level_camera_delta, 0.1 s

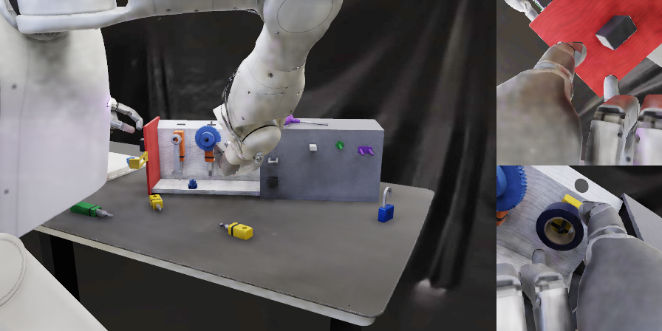R -26 269 1056, -26 -9 96, 26 -97 -2, 57, tips -50 -66 200, -47 -132 198, -23 -77 97, -3 -80 91, 15 -86 82. L -280 247 1118, 81 55 -19, 17 9 98, 36, tips -44 76 198, -43 120 198, -20 77 100, 0 78 93, 19 82 85. Camera 397, 0 29 96, 100 0 0

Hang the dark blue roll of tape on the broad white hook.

R499500513500501500503t500500500i500501500 L500500500500500500503t500501500i500499500
